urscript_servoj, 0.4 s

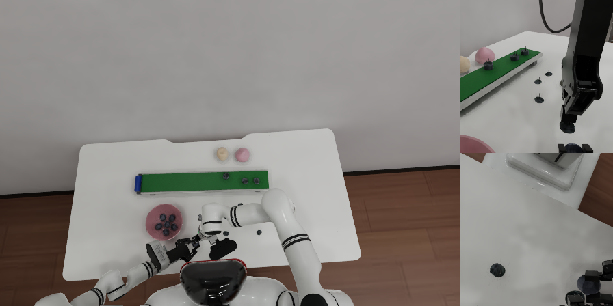R joints 86 109 -160 -74 79 55 247, 244 63 84, 2 18 -98, -43 89 16, 1. L joints -3 -85 159 77 -11 26 -14, 222 98 59, 41 -75 -53, -88 -48 0, 23. Camera 65 -43 1296, 40 -2 -92, -8 -100 -1
servoj([1.5018, 1.9083, -2.7972, -1.2838, 1.3717, 0.9522, 4.3081]) # right
rq_move(252) # right
servoj([-0.0437, -1.4882, 2.7756, 1.3381, -0.1991, 0.4550, -0.2526]) # left
rq_move(156) # left

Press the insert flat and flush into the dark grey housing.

servoj([1.5634, 2.0061, -2.7879, -1.2190, 1.3585, 0.9647, 4.3845]) # right
rq_move(255) # right
rq_move(182) # left
